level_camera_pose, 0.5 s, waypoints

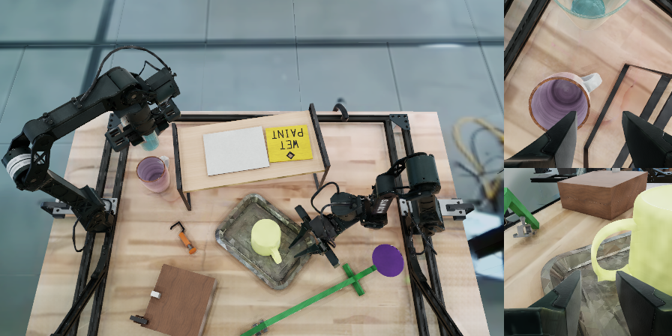R 107 1012 226, -83 27 -49, -48 10 87, 24. L -279 861 498, -8 99 11, 82 0 57, 31. Camera 1072, -1 91 43, 100 1 0
R527753307417527451452510587024 L430715375492599511582500557031

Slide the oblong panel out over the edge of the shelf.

R527753307417527451452510587026 L468715385486587547596499529033
